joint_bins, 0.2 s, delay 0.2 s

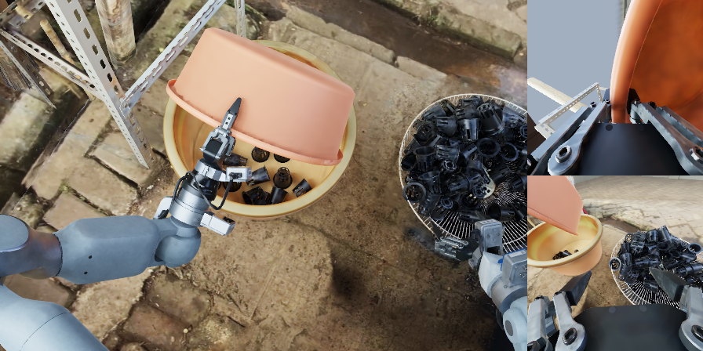R joints -104 44 55 127 47 -35 -7, 416 -322 389, 78 23 -59, 28 -96 1, 101. L joints -22 -36 103 -108 -8 30 -77, 553 142 589, 83 -37 42, 39 -17 -91, 16. Camera 111 66 1452, 33 2 -94, 7 -100 0

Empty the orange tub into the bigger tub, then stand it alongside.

128 128 128 128 128 128 128 255 104 145 137 104 131 132 159 0
